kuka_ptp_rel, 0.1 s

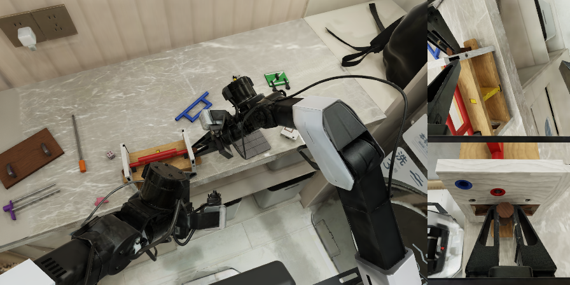R joints 17 133 -98 21 54 -56, 426 -58 61, 3 87 -49, 100 -2 1, 15. L joints -52 108 -72 11 4 68, 294 -10 102, 40 -49 -78, -77 28 -57, 99. Camera 81 10 675, 49 -16 -85, -31 -95 0

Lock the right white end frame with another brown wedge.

R: PTP_REL {A1 0.00, A2 0.17, A3 0.09, A4 -0.23, A5 -0.02, A6 0.00}
R: GRIP(0.0)
L: GRIP(99.3)
